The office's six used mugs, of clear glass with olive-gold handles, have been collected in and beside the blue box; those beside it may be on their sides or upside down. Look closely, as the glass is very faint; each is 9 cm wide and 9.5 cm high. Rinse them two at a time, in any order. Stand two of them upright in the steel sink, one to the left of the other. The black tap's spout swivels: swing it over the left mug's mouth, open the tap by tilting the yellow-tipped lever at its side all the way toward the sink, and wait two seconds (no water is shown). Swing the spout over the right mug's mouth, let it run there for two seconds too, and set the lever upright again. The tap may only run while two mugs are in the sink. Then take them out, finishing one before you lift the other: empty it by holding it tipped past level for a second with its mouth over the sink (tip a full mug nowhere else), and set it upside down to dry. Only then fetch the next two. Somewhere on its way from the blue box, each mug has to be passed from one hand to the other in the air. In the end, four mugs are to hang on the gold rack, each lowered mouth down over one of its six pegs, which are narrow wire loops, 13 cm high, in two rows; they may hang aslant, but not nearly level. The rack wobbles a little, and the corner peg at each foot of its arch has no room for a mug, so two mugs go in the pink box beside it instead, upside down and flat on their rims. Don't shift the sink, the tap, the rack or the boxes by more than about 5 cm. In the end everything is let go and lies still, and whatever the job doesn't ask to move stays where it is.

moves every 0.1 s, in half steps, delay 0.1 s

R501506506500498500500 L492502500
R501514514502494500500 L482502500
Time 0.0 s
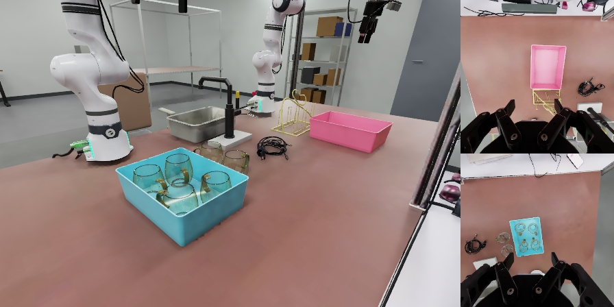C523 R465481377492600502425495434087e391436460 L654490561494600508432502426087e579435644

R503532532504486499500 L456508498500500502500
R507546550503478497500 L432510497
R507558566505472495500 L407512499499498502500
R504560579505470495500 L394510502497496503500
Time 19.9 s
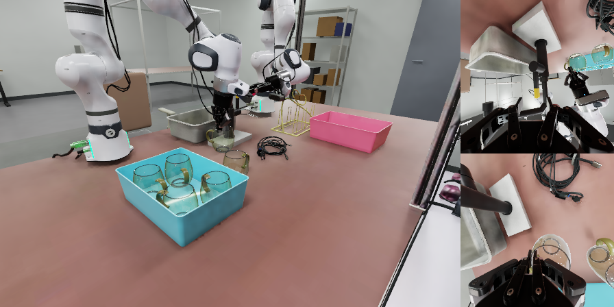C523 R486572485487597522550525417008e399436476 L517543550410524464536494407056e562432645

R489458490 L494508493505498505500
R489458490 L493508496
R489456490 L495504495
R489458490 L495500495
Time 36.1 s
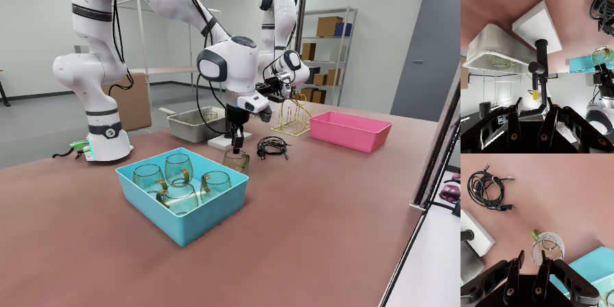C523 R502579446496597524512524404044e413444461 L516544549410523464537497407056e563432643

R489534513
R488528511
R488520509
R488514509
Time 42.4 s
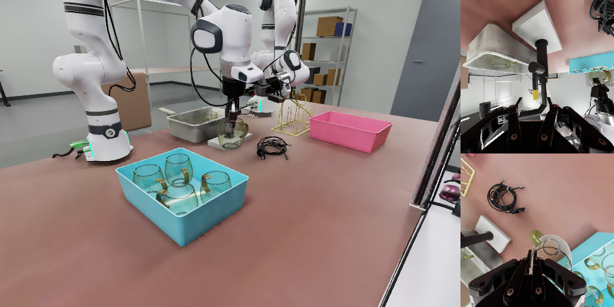C523 R498557455497597523500523403009e399436470 L516544549410523464537497407056e563432643

R438504595501544494491
R439502592501546494491
R441498590501548494491
R443494589501548494491
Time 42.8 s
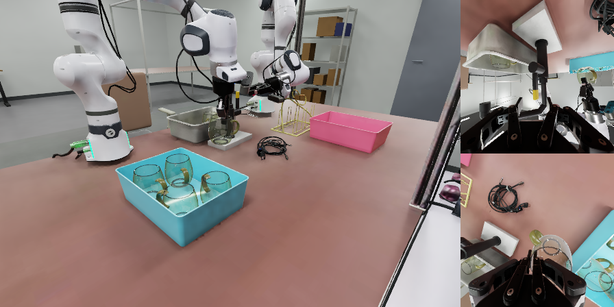C523 R491559469501597523480523405009e390434476 L516544549410523464537497407056e563432643

R445490589500550492491
R446486586500550492491
R446484586500552492491
R448480584500554492491
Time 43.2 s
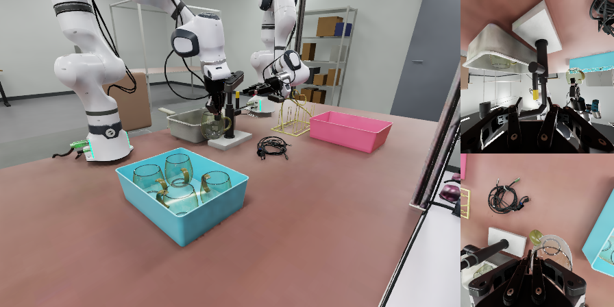C523 R485559482506598521458522412009e380432482 L516544549410523464537497407056e563432643

R449478582500554492491
R451474581500554492491
R453472579500554492491
R455472578500556492491
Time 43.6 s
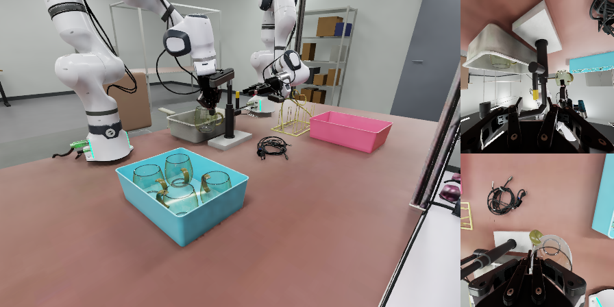C523 R479557496511598518437521425009e369433489 L516544549410523464537497407056e563432643

R459474577500554492491
R461478579500554492491
R463480578502552489491
R465484578502550489491
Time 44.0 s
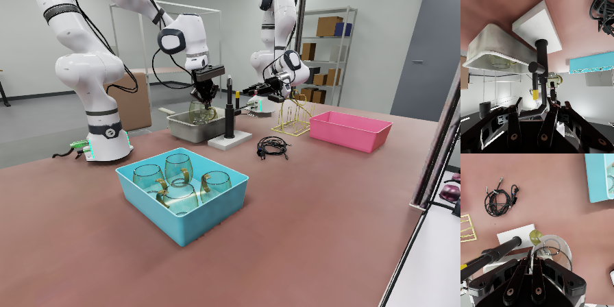C523 R472555511515598512418519446009e358435495 L516544549410523464537497407056e563432643

R467488578502548489491
R471492577502546489491
R473494576502546491491
R477496577502544491491
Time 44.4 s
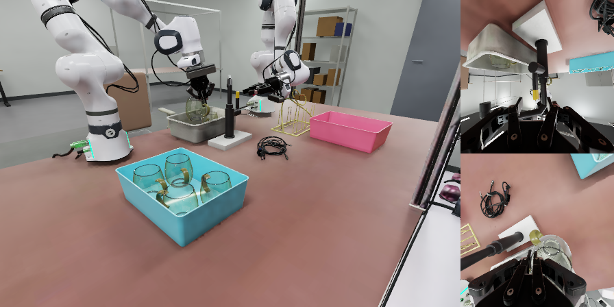C523 R468555523518598507409519463009e351438500 L516544549410523464537497407056e563432643

R482494580504542491491
R487496583504540491491
R492496582504540491491
R495510575504536491491
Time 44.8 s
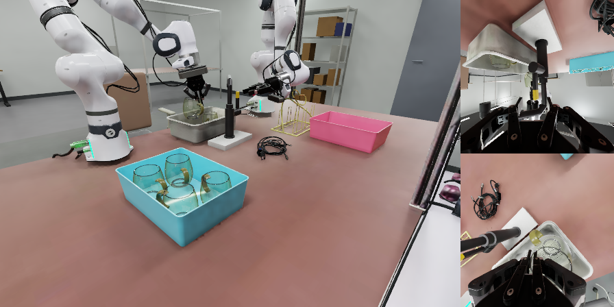C523 R462558536519598502404519482009e348441504 L516544549410523464537497407056e563432643

R497524568506534492491
R503544549506526492491
R508560535507520494491e540504540
R511572522507514496491e563496533
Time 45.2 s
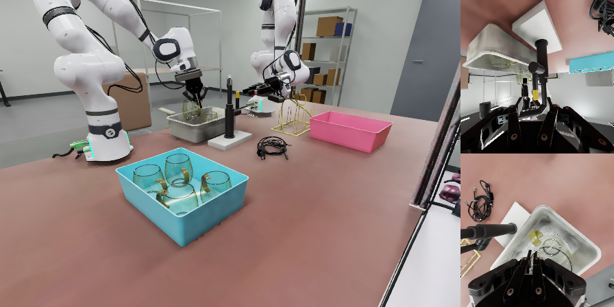C523 R460564545522597497403522496009e348443510 L516544549410523464537497407056e563432643

R514572517510508498491
R514554515512506499491
R512546516515504501491
R509538514515504501491
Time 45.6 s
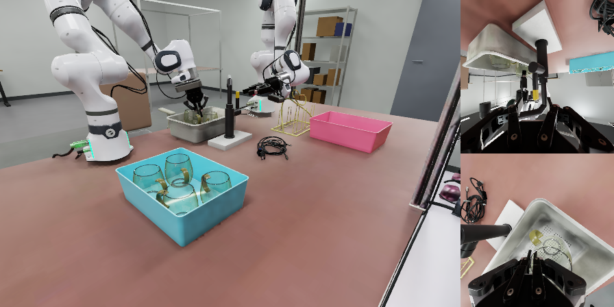C523 R460575546523597494403523498009e355444516 L516544549410523464537497407056e563432643

R508532515515504501491
R507526513512504499491
R507518513512504499491e534494498
R507512513510504498491
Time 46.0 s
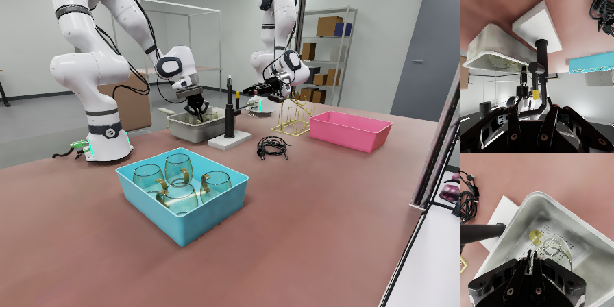C523 R460581546522597496402522499009e363443517 L516544549410523464537497407056e563432643

R507510513510504498491
R511508512509502496491
R513504511509502496491
R514502509509500496491
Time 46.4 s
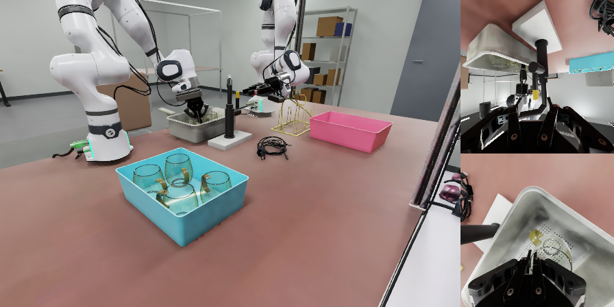C523 R460584546522598496402522500009e365443519 L516544549410523464537497407056e563432643

R508504508508500498491
R503502505508500498491
R499502502508500500491
R496502501506500501491
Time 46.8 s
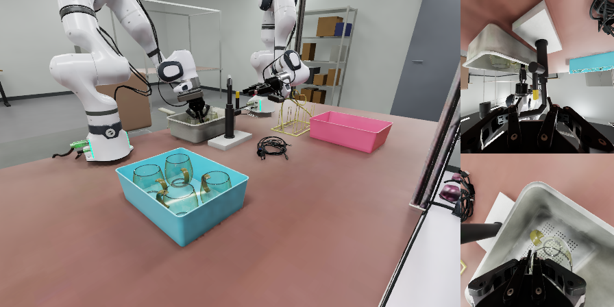C523 R462585547523597497403523501009e367444520 L516544549410523464537497407056e563432643

R494502499506498501491
R494502499506498501491
R494502499506498501491
R494502499506498501535
R494502499506498501535
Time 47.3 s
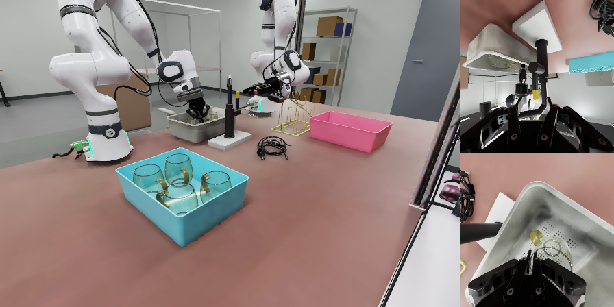C523 R462585547523597497403523501009e367444520 L516544549410523464537497407056e563432643

R494502499506498501535
R496500499506500501525
R500498498506500499512
hold
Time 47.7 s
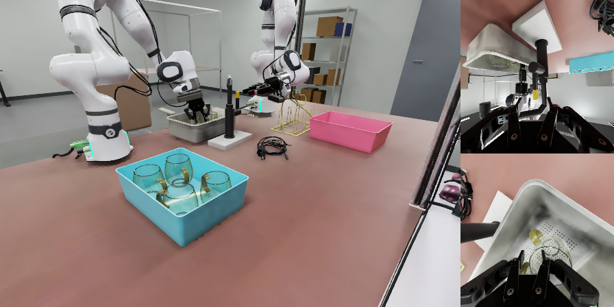C523 R461585548523597498403523501044e367444520 L516544549410523464537497407056e563432643

hold
hold
hold
hold
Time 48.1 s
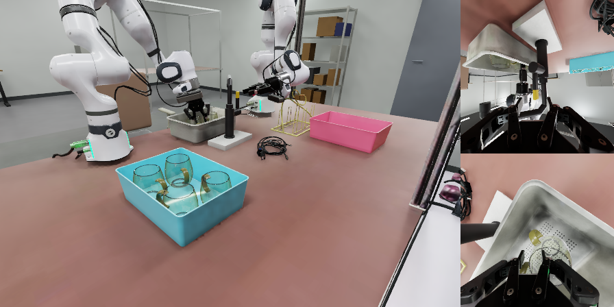C523 R461585547523597500403523501044e368443519 L516544549410523464537497407056e563432643

hold
R503498497
R503498497
hold
hold
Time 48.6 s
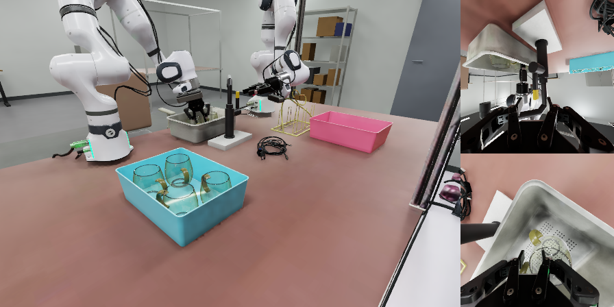C523 R461585547523597500403523502044e368443518 L516544549410523464537497407056e563432643

hold
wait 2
R498492500
R496484501
R488462503
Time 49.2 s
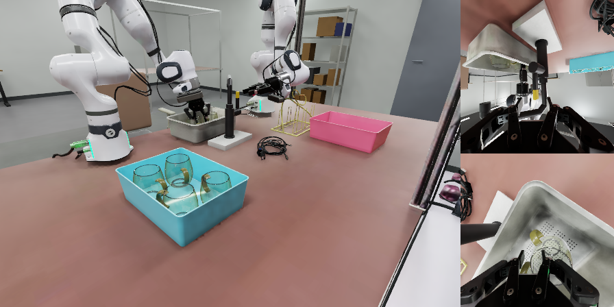C523 R462584547524597500403524502044e367442517 L516544549410523464537497407056e563432643

R480444503
R480428503
R486418501494498499500
R500412500489500496500
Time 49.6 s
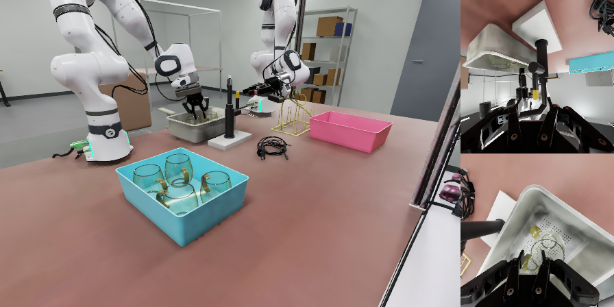C523 R459577549521598504402521502044e361441513 L516544549410523464537497407056e563432643

R512406497486500493500
R524400505484500491500
R533396509483502490500
R538398512484502491500
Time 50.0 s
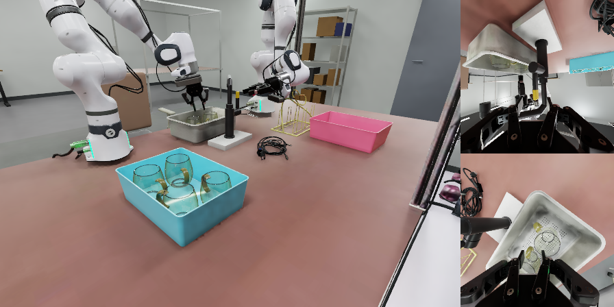C523 R460564552520598503402520500044e352442510 L516544549410523464537497407056e563432643

R540400511484504491500
R540404511484506493500
R542406511484508493500
R543406510484508493520
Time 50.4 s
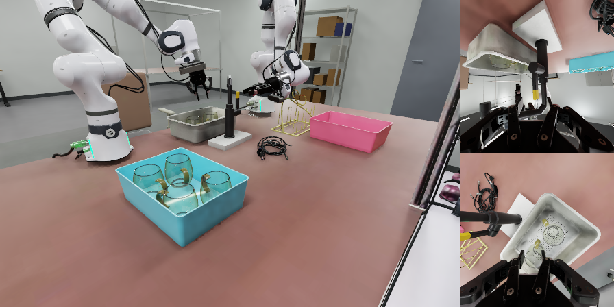C523 R464553556521598501402521497044e348443511 L516544549410523464537497407056e563432643

R547406509482508494520
R550408511480508494520
R550408511478508493508
R552412512476508493500
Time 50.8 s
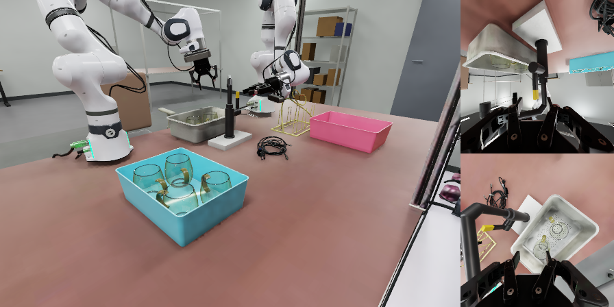C523 R470541560522598498402522496064e349444513 L516544549410523464537497407056e563432643

R553416516473508492500
R556422520468508493500
R561426523465506492500
R564436526463506492500
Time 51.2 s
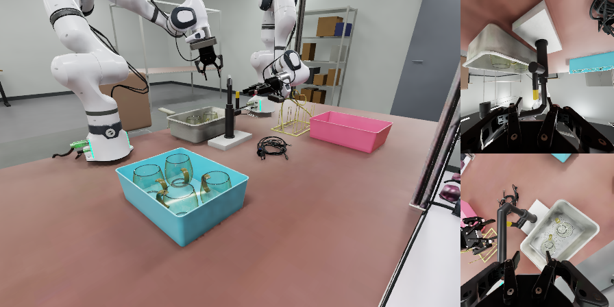C523 R477530564523597490403523493064e354445518 L516544549410523464537497407056e563432643

R563446522465508492500
R555456516470508493500
R552468511474510494500
R546476504478510493500
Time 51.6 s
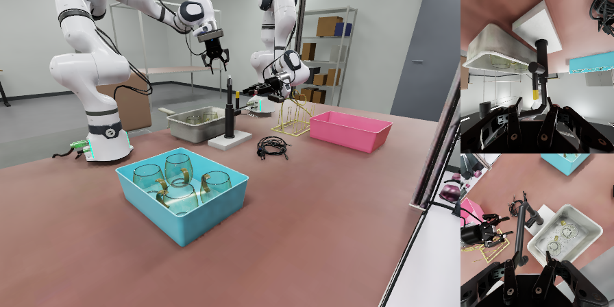C523 R485523570524595479403522488064e363447525 L516544549410523464537497407056e563432643

R541482501479510490500
R536486498481510490500
R532488495481510490500
R529490493481510490500
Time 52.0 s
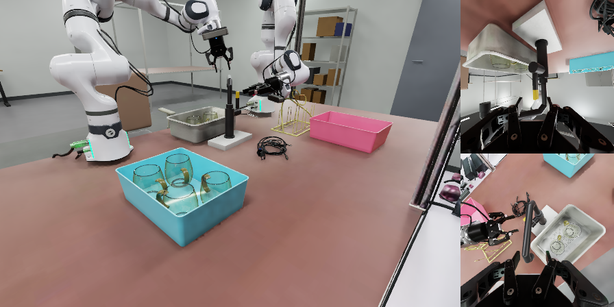C523 R489522572524595478403521487064e368449527 L516544549410523464537497407056e563432643

R529492491481510490500
R529494491482510492500
R529496491484510491500
R526496490484510491500
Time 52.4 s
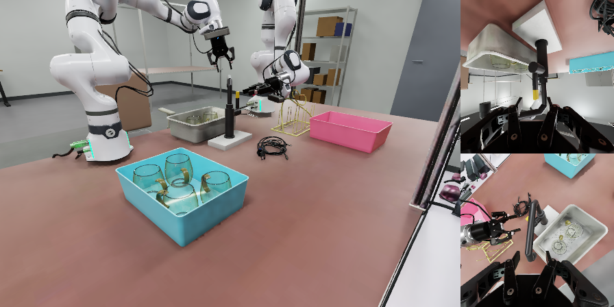C523 R491522573524594476403522487064e369450529 L516544549410523464537497407056e563432644

R522494487486510491500
R515494486486510491500
R513494487486510493500
R513494487486510493500
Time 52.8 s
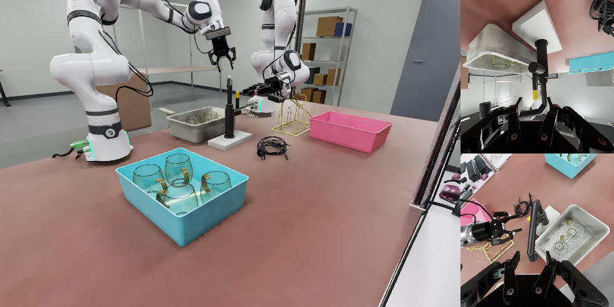C523 R492522574524594476403522487064e371451530 L516544549410523464537497407056e563432644

R513494487486510493500
R514496489488508493500
R510498491490506494500
R505498495495504495500
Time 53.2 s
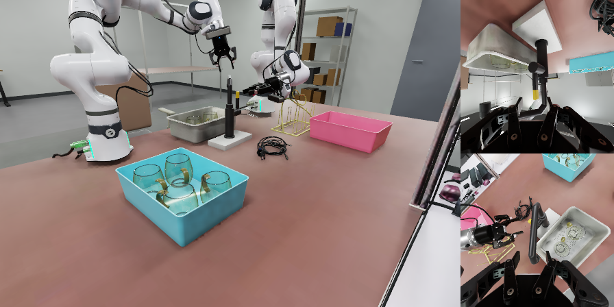C523 R493521572525592471403523489064e371452532 L516544549410523464537497407056e563432644

R501498498
hold
R498496499
R498496499
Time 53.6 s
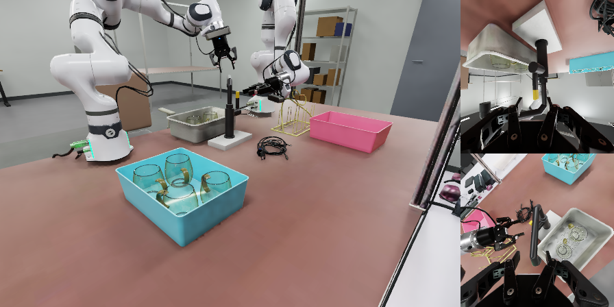C523 R494521572527591468404525490064e370454534 L516544549410523464537497407056e563432644

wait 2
R496500501
R495500503
R495500503
R495500503
R495500503
R495502503
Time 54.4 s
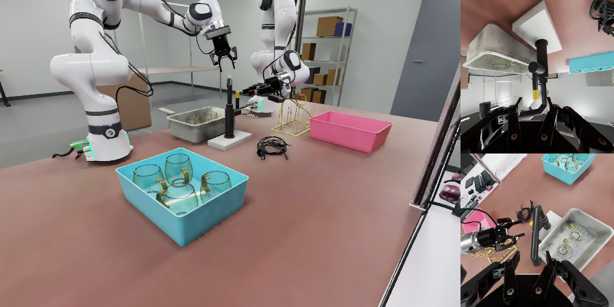C523 R494521572527591468404525491064e371454534 L516544549410523464537497407056e563432644

R495502503
R496504501
R498504499
R498504499
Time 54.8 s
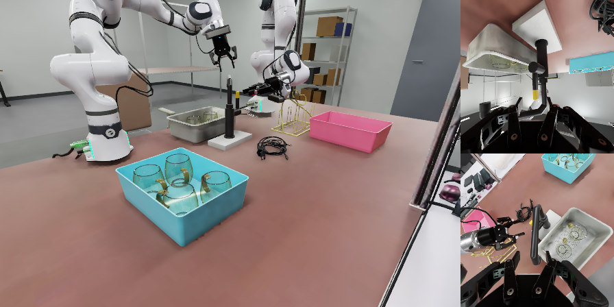C523 R494520572527591469404525491064e371453533 L516544549410523464537497407056e563432644

R500506498
R500506498
R500504498
hold
hold
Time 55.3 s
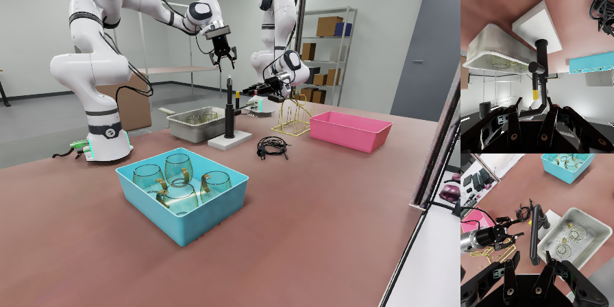C523 R493521572526591469404525491064e371453533 L516544549410523464537497407056e563432644

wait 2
R503506497
R505512495
R509530486
R516544482
R519556477
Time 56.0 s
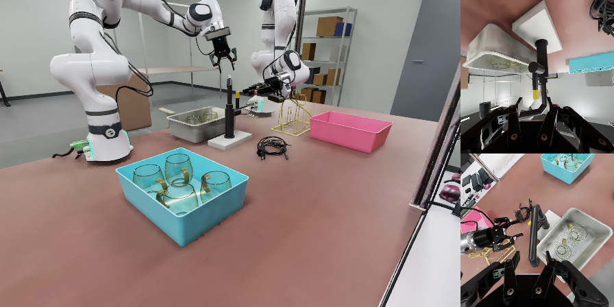C523 R494524570526591469403524491064e371453533 L516544549410523464537497407056e563432644

R521560475
R522550479
R521536485
R519520494
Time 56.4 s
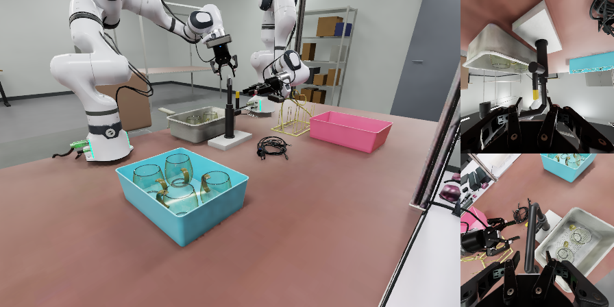C523 R495531567526591468403524491064e371454533 L516544549410523464537497407056e563432644

R516510498
R515504503
R515502503
R515502503502498500464
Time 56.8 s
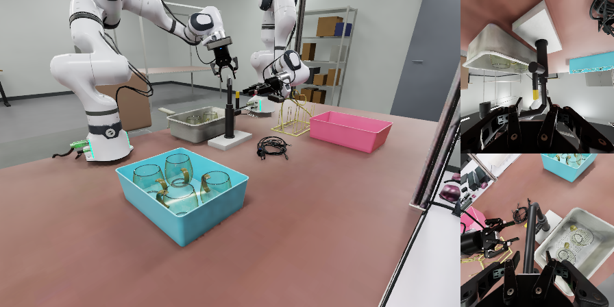C523 R495533566526591468403524491064e371454533 L516544549410523464537497407056e563432644

R513502503502498500464
R513504503502498500464
R509504504502500500480
R505502505
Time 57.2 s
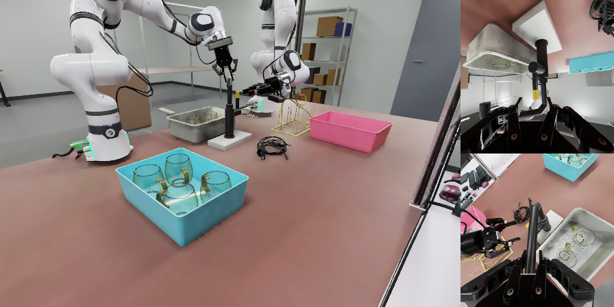C523 R496533566526591469404524490030e371454533 L516544549410523464537497407056e563432644

R501502506
R501498504
R503498503
R502498501
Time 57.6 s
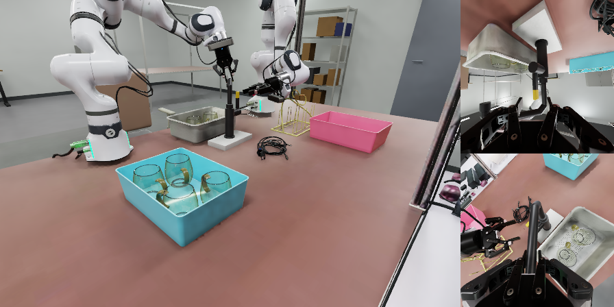C523 R497533566526592470403524490028e372454534 L516544549410523464537497407056e563432644

hold
hold
R503498497
R503498497
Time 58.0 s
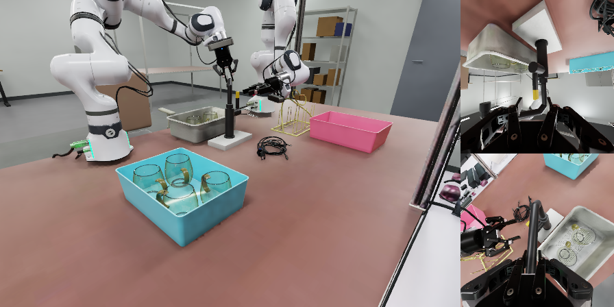C523 R497533567526592470404524490028e372454534 L516544549410523464537497407056e563432644

hold
R495498497498496500500
R487498497500490500500
R470498495500478500500 L494502499
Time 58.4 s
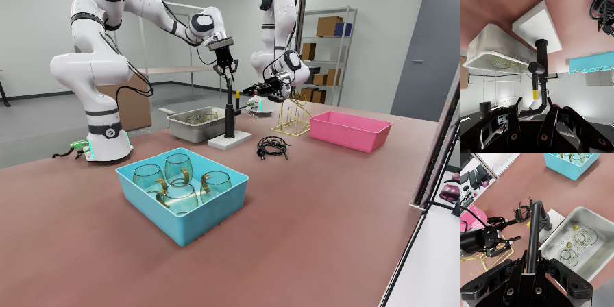C523 R497533567527591469404525489028e371455534 L516544549410523464537497407056e563432643

R455498494500466500500 L489502496
R440502487502456500500 L473504492
R428510482502452501500 L462508486
R418518476503448505500 L449512483
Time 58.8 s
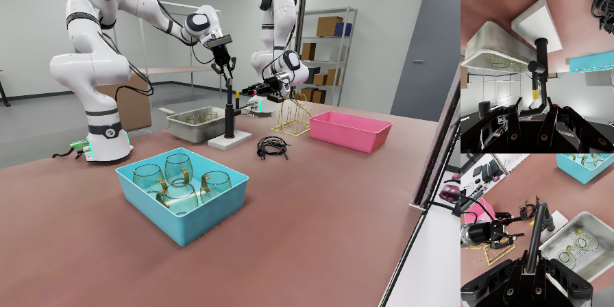C523 R494529567536589473409528471028e363452531 L514544548410522463537497407056e562432643

R413528471502446510500 L442514479
R415538469503448514500 L439516477500504498500
R416546466502448516500 L440516473
R430554471501458514500 L452516472
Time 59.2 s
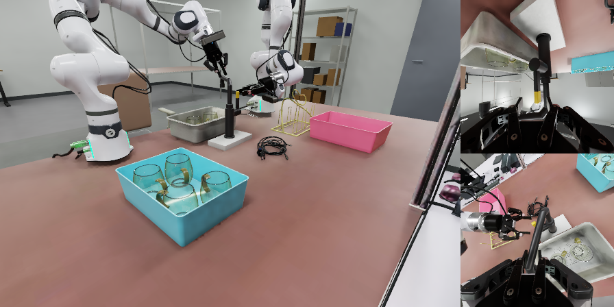C523 R486525564543589483419529449028e353448521 L506544547410524463537497407056e561433643

R441558475499468515500e494464430 L463516474
R459558485499480513500 L476516477499504502480
R473552490498486511500 L485514479499502502480
R480548494500492510500 L489514480499502502482
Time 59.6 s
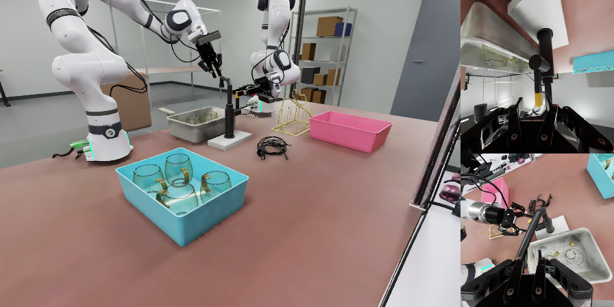C523 R481527562543590487424527440028e349445515 L503545546410524464536497407046e560433642

R481546496502494510500 L490514482
R481546496502494510500 L490514484
R481546496502494510500 L490514484
R481542498502494510500 L491512486
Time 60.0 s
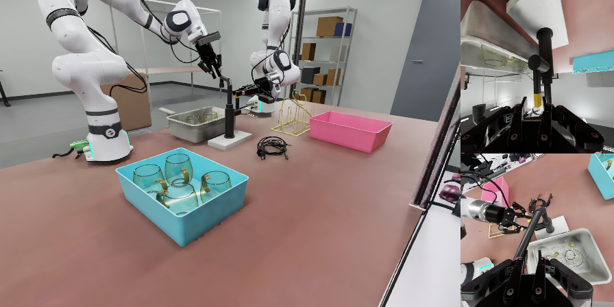C523 R481528561542590488425527439028e349445514 L503545545410523464536498407036e561433641

R487532499502496508500 L493510489
R494518501 L497506495
R500506502
hold
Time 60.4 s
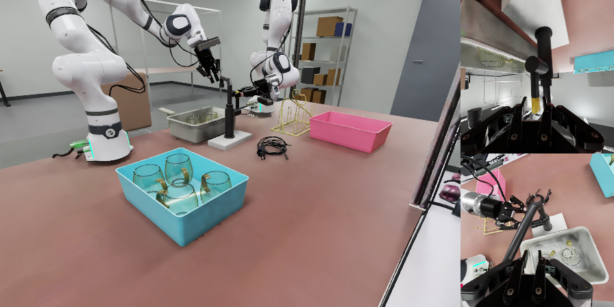C523 R479533561539592490426524437028e351443512 L501547544409522465536497407036e562434637

R502494501 L499498506497500495500
R500494502 L494498510494500491500
R500492502 L480500521488500482500
R500492502 L470500530480500474500
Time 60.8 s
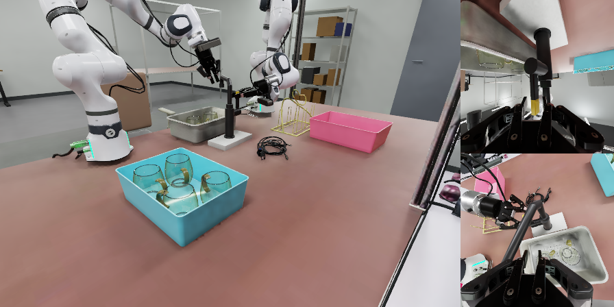C523 R479534561538592490426524437028e352442511 L501548543410523464535495407036e562435637

R502492500 L461504544473500465500
R502494500 L459508555472500459500
R501496498 L463514562470500458500
R501498496 L468520565469500456500
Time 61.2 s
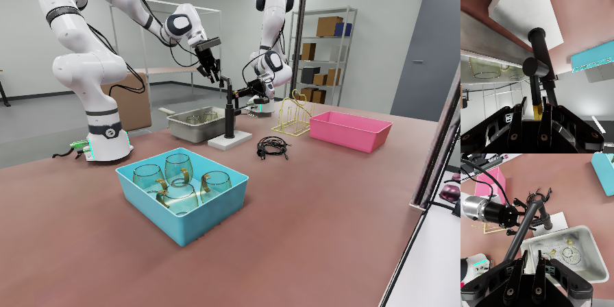C523 R479533562539592491426525438028e352442511 L495550545414531460534478409036e557433641

R499498496 L473528562470500458500
R499500494 L480530556472502461500
R499500494 L489526548478502468500
R499500494 L497524540483502473500
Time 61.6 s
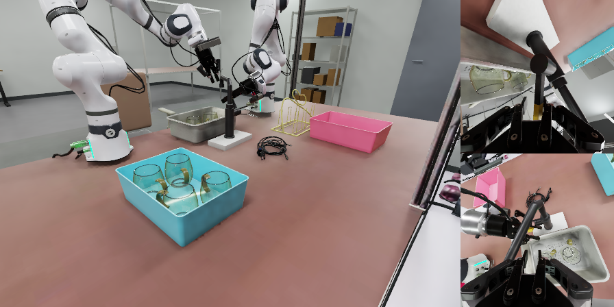C523 R479533562539592491426525438028e352442511 L488555550421541454528458414036e551432647

R499500494 L502522534487500478500
R501498496 L505520532490500482500
R501498496 L505520532490500484500
L505520532492500485500
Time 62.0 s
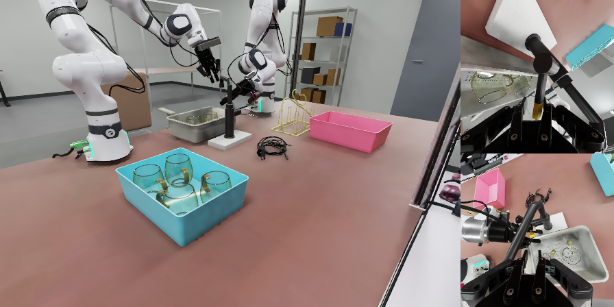C523 R479533561539592490426525438028e352442511 L487557552425544451524449417036e550432648

L505522532493500487500
L503524530495502489500
L504522528498502490500
L506518525501502494500
